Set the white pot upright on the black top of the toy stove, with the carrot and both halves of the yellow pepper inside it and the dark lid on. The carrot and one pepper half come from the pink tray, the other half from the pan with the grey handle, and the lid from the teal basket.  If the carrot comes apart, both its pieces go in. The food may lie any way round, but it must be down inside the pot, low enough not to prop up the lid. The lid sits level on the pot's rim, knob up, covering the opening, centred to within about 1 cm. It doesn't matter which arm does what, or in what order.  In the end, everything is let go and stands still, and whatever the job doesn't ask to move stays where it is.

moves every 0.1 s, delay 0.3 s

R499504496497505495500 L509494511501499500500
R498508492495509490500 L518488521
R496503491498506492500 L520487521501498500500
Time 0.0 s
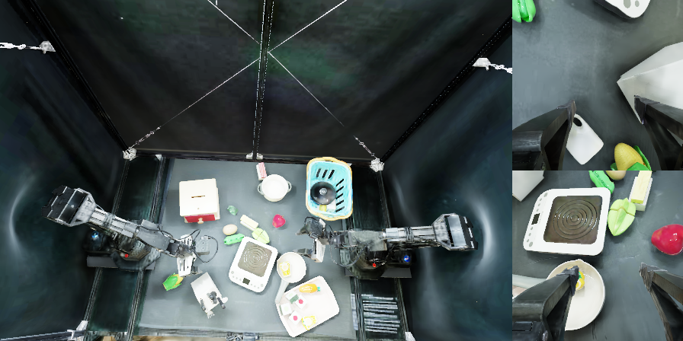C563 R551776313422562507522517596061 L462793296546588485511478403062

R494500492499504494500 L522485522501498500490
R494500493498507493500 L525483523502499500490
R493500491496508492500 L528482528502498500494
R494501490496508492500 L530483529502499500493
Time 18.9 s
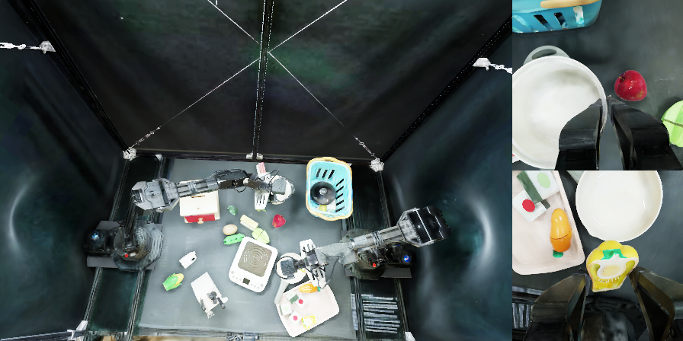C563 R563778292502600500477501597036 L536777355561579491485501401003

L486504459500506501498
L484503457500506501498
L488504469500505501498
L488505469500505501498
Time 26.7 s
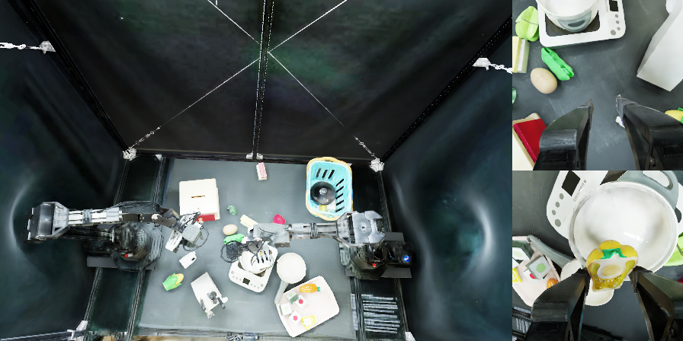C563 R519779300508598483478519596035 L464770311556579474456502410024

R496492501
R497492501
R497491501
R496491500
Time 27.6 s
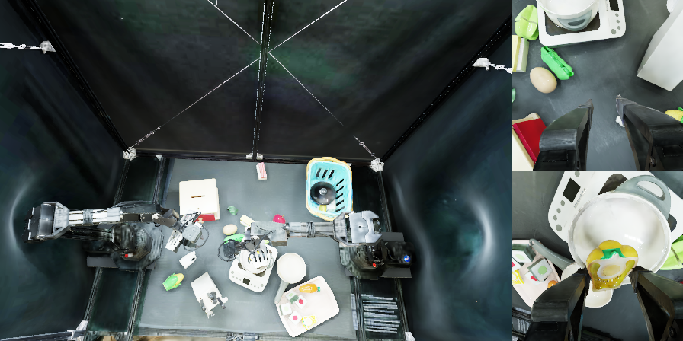C563 R517778300507598481478520595035 L464771311555579474456501410024

R499496500
R500497500
hold
hold
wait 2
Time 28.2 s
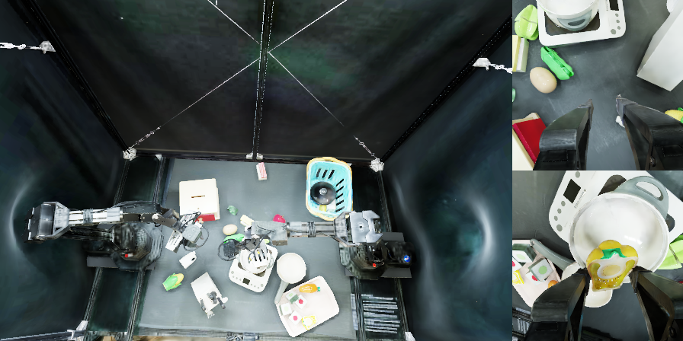C563 R517777300506598481478520595035 L464771311555579474456501410024

R500511500
R501521499
R503530496
R504532496
R505529495500499497490
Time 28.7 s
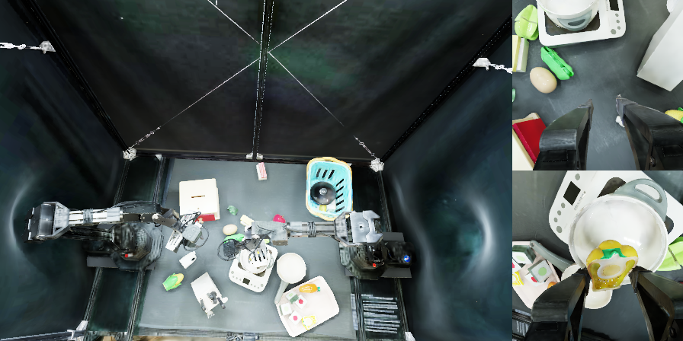C563 R516778300505598481478520595035 L464771311555579474456501410024

R506528494500499496490
R506526494500499496490
R505524494500499496490
R505521494500499497490
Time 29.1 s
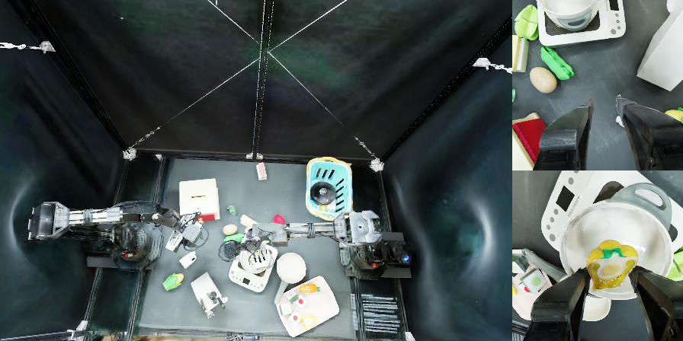C563 R516784300503598481478519596035 L464771311555579474456501410024

R506519495500499497490
R506519494500499497490
R506519494500499496490
R506520494500499496490
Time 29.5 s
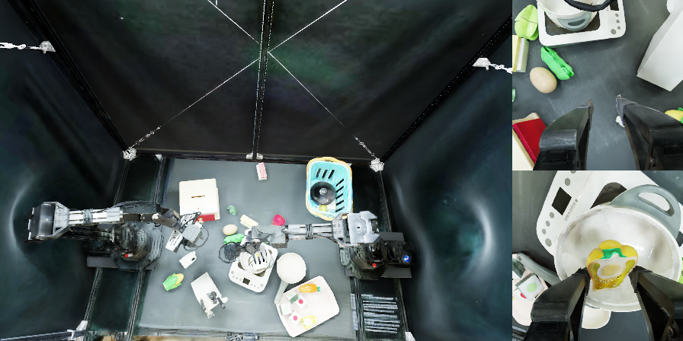C563 R516788299503598481478519596035 L464771311555579474456501410024

R506517495500499496514
R506514496500499497509
R506513496500499497505
R506512496500500496500
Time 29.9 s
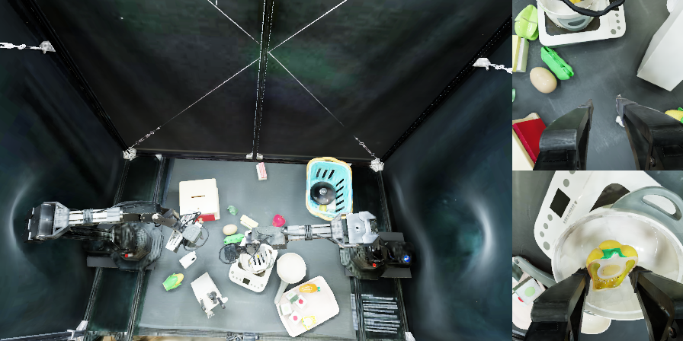C563 R516791299503598481478519596037 L464771311555579474456501410024

R506511496500500496500
R506511496500500496500
R505508496
R503505498
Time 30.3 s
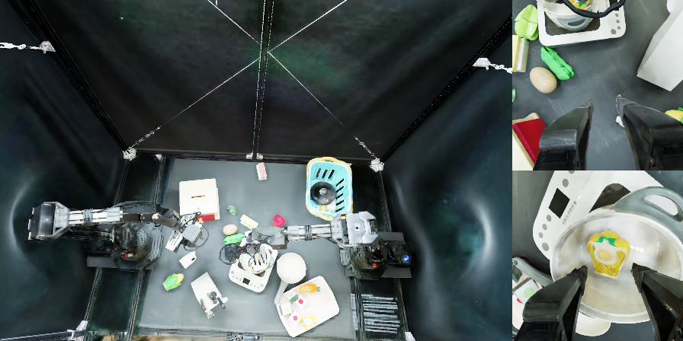C563 R516792299504598481478519596044 L464771311555579474456501410024

R502504499
R501502501
hold
hold
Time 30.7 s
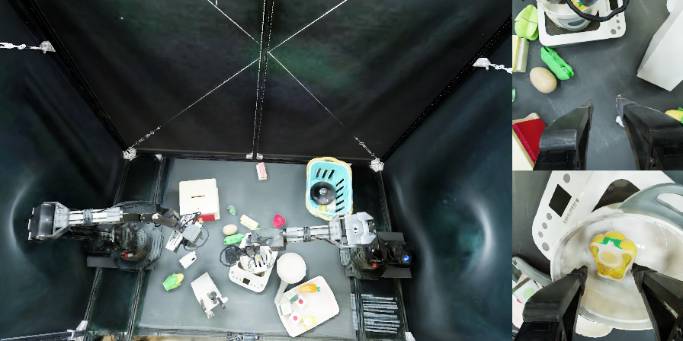C563 R517794298506598481478520595044 L464771311555579474456501410024

hold
R499483504
R497466507
R506453503502501502500
R515445500504502504500
R525458491505502505506
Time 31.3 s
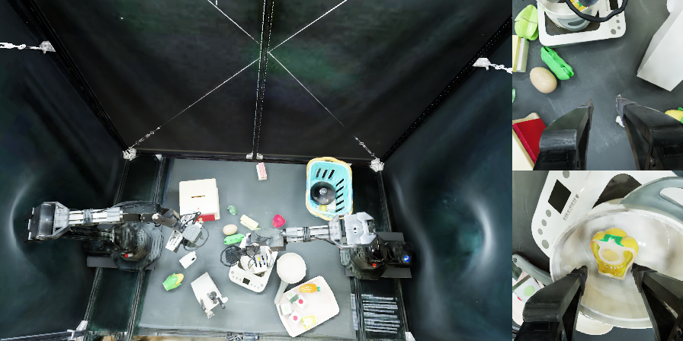C563 R519793298509598481478521595044 L464771311555579474456501410024

R533479484506501504506
R535491479506501504500
R524494485504500503500
R524496487504500503506
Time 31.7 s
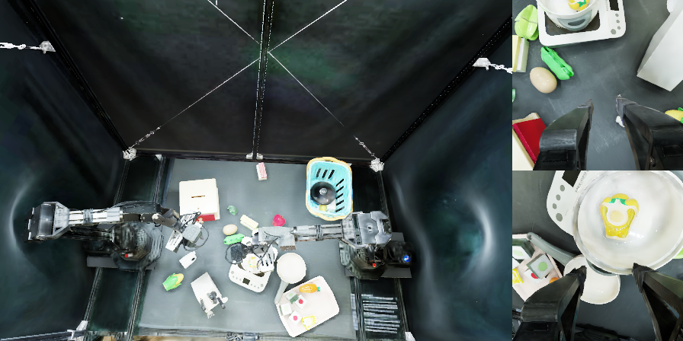C563 R525780297507599485481516597047 L464771311555579474456501410024

R529499487506502503506
R533500483507502503500
R523499485504500503500
R523503486504500502500
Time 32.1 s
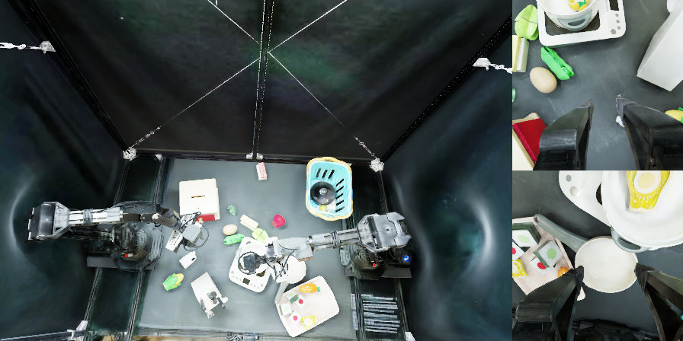C563 R535779291506599492483509598052 L464771311555579474456501410024

R526507487505502502500
R532509484506502503500
R522506487504500503500
R522508487504500502500
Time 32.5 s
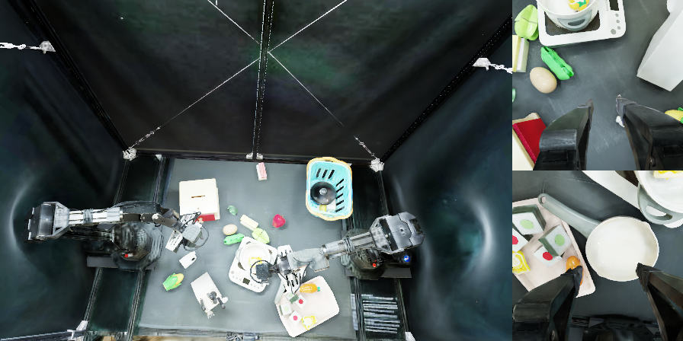C563 R545781286504600498485503599054 L464771311555579474456501410024

R524512489505501502500
R526514487506501502500
R522511487505500502500
R517510491504500502500
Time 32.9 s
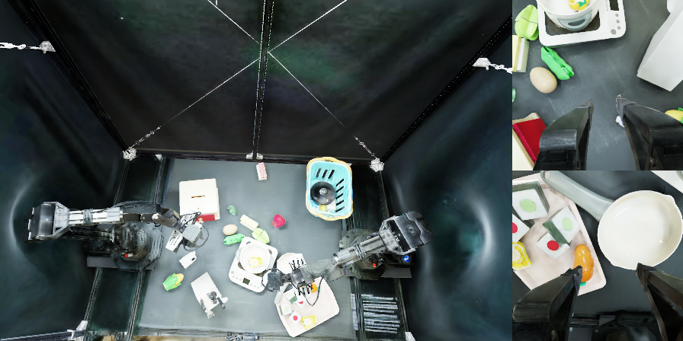C563 R555784281503600504488496599054 L464771311555579474456501410024

R513508493503500502500
R511507495
R509505495502500501500
R507504496
